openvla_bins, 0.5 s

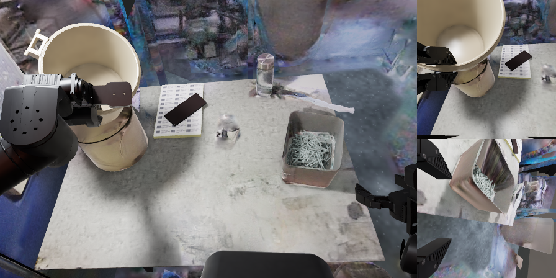R 470 120 879, -9 -26 96, 98 -21 3, 108. L -285 -63 779, -14 4 99, 6 100 -3, 12. Camera 939, -10 -61 -79

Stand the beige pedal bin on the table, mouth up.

128 128 128 128 128 128 255 170 142 89 154 157 113 0
